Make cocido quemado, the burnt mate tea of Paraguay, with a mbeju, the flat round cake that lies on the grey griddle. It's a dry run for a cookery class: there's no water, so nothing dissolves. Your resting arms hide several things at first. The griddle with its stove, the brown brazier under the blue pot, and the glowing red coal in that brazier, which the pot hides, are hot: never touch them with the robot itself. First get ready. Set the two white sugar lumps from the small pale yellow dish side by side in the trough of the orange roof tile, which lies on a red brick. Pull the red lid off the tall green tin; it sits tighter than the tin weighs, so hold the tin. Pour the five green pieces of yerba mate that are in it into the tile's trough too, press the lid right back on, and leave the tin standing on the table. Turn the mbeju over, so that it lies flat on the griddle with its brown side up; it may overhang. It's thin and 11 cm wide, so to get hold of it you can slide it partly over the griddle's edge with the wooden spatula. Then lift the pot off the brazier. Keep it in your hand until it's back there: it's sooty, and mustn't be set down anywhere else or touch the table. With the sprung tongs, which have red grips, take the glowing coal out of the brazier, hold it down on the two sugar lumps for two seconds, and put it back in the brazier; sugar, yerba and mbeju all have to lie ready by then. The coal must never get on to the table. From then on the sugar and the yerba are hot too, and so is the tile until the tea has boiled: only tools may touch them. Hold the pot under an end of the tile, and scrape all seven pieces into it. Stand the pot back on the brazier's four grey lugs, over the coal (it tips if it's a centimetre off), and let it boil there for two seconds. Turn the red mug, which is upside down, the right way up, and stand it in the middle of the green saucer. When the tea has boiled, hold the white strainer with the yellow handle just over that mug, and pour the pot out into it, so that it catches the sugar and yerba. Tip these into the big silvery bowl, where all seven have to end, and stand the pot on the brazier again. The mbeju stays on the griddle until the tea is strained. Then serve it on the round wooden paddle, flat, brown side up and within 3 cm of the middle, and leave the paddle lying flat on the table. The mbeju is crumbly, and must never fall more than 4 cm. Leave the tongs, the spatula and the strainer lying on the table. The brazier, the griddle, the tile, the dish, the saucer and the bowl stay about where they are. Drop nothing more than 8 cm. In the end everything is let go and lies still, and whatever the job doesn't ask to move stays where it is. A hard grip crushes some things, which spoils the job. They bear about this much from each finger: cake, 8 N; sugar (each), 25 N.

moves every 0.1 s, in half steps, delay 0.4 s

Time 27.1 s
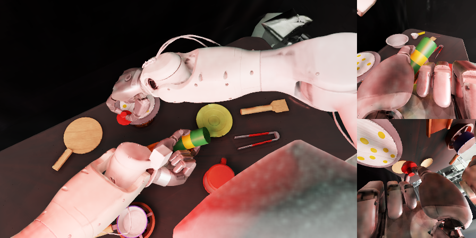C566 R463660328478594475579502439016e572593318 L513663311570501572550571451045e435597226

L433494472545524543490
L433498477546524544490
L432504481546524544490e492466467
L431510483545524543490e494472471
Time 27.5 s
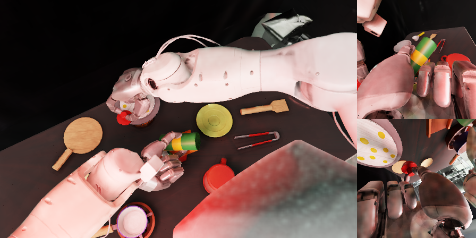C566 R463660328478594475579502439016e572593318 L504659306578502562527589464045e431590220

L434514486545524543490
L436520490545522543490
L439526497545522545490
L440530499545522545490
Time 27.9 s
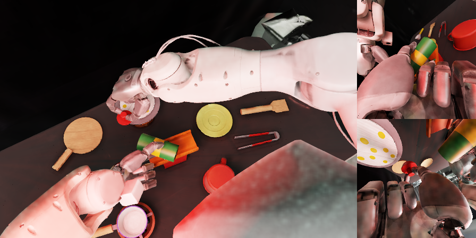C566 R463660328478594475579502439016e572593318 L489659301587510549491599496045e429584212

L445538507543522546490
L449542512543522546490
L458546520543524546490
L461552526542522548490
